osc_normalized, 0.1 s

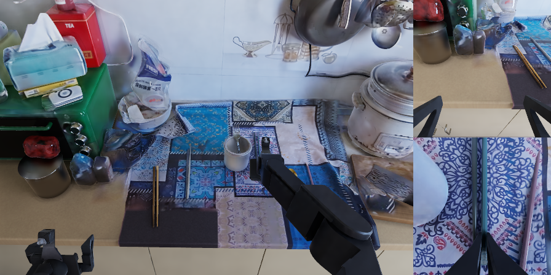R 672 -208 14, 45 -2 -89, -4 -100 1, 6. L 369 322 126, 94 -1 -35, 0 -100 2, 99. Camera -2 -21 872, 70 1 -71, 1 -100 1

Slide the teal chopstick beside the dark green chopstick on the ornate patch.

[0.003, 0.000, -0.007, 0.000, 0.000, 0.000, 1.00, 0.000, 0.000, 0.000, 0.000, 0.000, 0.000, -0.99]
